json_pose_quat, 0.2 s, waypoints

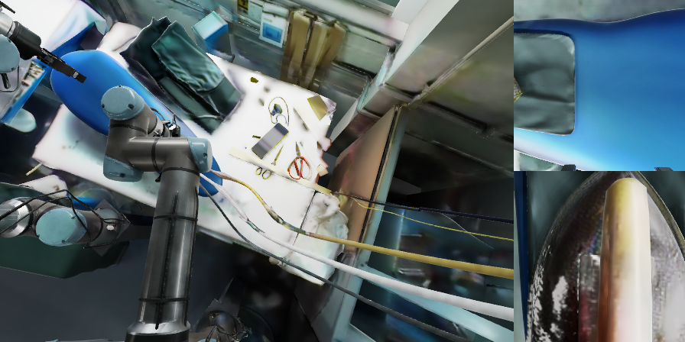R 407 193 232, 0 1 -100, 100 1 0, 31. L 401 532 343, 18 -30 -94, -3 95 -31, 50. Camera 385 -192 984, 18 15 -97, 62 -79 0
{"right": {"position": [0.407, 0.193, 0.232], "rotation": [0.006, -0.704, -0.711, -0.003], "gripper": 0.031}, "left": {"position": [0.401, 0.532, 0.343], "rotation": [0.089, -0.028, 0.984, -0.154], "gripper": 0.050}}

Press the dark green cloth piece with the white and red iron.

{"right": {"position": [0.407, 0.193, 0.227], "rotation": [0.005, -0.704, -0.711, -0.002], "gripper": 0.000}, "left": {"position": [0.402, 0.532, 0.343], "rotation": [0.089, -0.028, 0.984, -0.155]}}
